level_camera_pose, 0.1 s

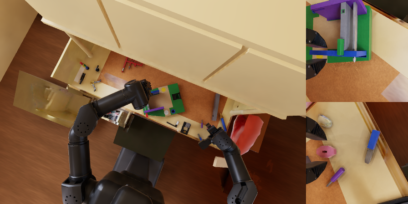R 422 1103 -60, 20 97 17, -65 0 76, 43. L -15 992 184, 26 96 6, -24 1 97, 23. Camera 1126, 0 99 12, 100 0 0
R606776235520597517435500576043 L496748296526596506476501597023

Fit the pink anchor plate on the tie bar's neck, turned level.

R606776235520596517435500576044
